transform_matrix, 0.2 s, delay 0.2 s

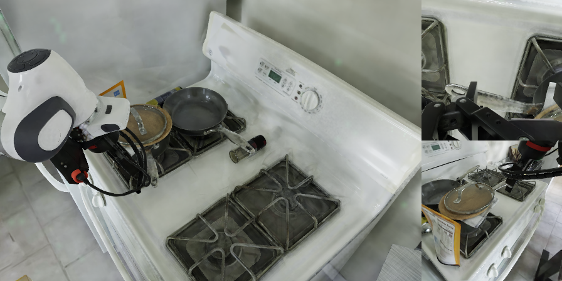R 451 191 170, 28 -7 -96, -4 100 -8, 88. Camera 288 -301 791, 44 51 -74, 76 -65 0
matrix: -0.960 -0.041 0.275 0.451 -0.062 0.996 -0.066 0.191 -0.272 -0.081 -0.959 0.170; gripper: 0.088

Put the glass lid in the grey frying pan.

matrix: -0.933 -0.231 0.276 0.455 -0.237 0.971 0.010 0.196 -0.271 -0.056 -0.961 0.200
